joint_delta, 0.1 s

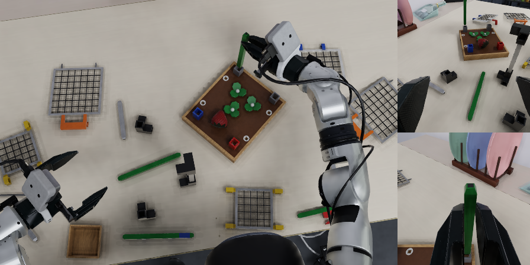R joints -77 -31 25 56 35 18 39, 490 -70 170, 70 66 -27, 69 -72 0, 10. L joints 2 61 34 -3 -45 23 -76, 252 248 175, 57 -77 -29, -80 -60 1, 83. Camera 81 62 938, 29 -2 -96, -8 -100 0

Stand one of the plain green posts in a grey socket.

R504508503521496478505490
